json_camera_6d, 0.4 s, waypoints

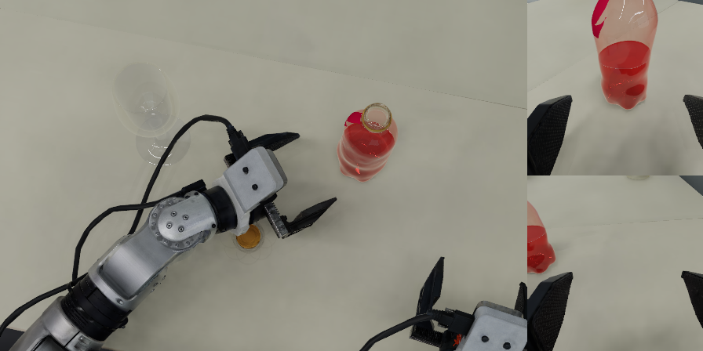R 222 108 723, 28 -78 55, 95 29 -8, 81. L 52 -6 802, 86 -36 37, 45 86 -23, 82. Camera 847, 0 -27 -96
{"right": {"position": [0.222, 0.108, 0.723], "rotation": [0.100, -0.549, -0.830, 0.954, 0.289, -0.077], "gripper": 0.081}, "left": {"position": [0.052, -0.006, 0.802], "rotation": [0.234, -0.363, -0.902, 0.454, 0.861, -0.229], "gripper": 0.082}}

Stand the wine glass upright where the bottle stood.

{"right": {"position": [0.223, 0.108, 0.723], "rotation": [0.102, -0.549, -0.830, 0.954, 0.291, -0.076], "gripper": 0.082}, "left": {"position": [0.050, -0.004, 0.806], "rotation": [0.234, -0.388, -0.891, 0.461, 0.852, -0.249], "gripper": 0.082}}
